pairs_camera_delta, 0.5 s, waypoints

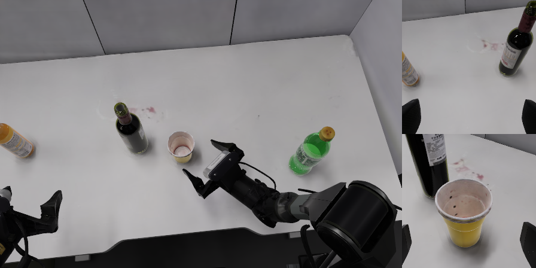R 1 61 858, -68 -43 60, 68 -68 27, 95. L -317 116 648, 5 -47 88, 100 7 -2, 91. Camera 925, 0 -38 -93

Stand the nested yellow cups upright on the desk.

done
